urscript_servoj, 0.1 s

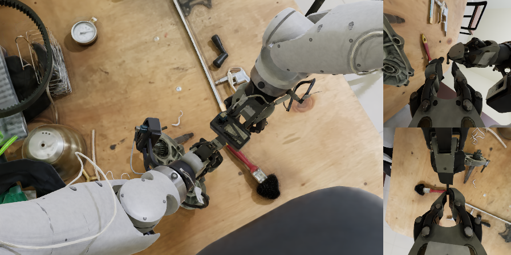R joints 35 -58 -65 -95 -39 -40 -18, 360 -140 144, -21 54 -82, 94 35 -1, 4. L joints -26 -84 55 -110 -105 -23 15, 345 -99 167, 27 -76 -59, 20 -56 81, 17. Camera 194 28 1017, 23 -11 -97, -44 -90 0
servoj([0.6042, -1.0134, -1.1422, -1.6516, -0.6864, -0.7010, -0.3132]) # right
rq_move(246) # right
servoj([-0.4537, -1.4661, 0.9677, -1.9280, -1.8277, -0.3973, 0.2694]) # left
rq_move(219) # left

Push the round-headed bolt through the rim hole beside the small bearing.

rq_move(255) # right
servoj([-0.4408, -1.4779, 0.9628, -1.9096, -1.8314, -0.3943, 0.2699]) # left
rq_move(221) # left
